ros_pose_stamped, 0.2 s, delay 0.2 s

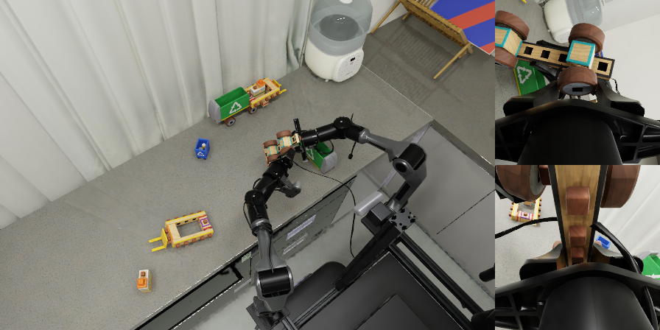R 387 -53 232, 47 84 -28, 85 -35 39, 31. L 317 -8 296, 37 -92 -17, -23 -26 94, 51. Camera -135 486 1302, 43 -30 -85, -58 -81 0
right_pose: {position: {x: 0.3872, y: -0.0534, z: 0.2317}, orientation: {x: -0.591, y: -0.538, z: -0.571, w: 0.187}}
right_gripper: {position: 0.0313}
left_pose: {position: {x: 0.3174, y: -0.0076, z: 0.2959}, orientation: {x: 0.764, y: 0.026, z: 0.219, w: 0.606}}
left_gripper: {position: 0.0508}

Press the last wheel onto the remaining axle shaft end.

right_pose: {position: {x: 0.3854, y: -0.0508, z: 0.2318}, orientation: {x: -0.588, y: -0.541, z: -0.570, w: 0.190}}
right_gripper: {position: 0.0000}
left_pose: {position: {x: 0.3177, y: -0.0125, z: 0.2843}, orientation: {x: 0.725, y: 0.026, z: 0.273, w: 0.632}}
left_gripper: {position: 0.0100}
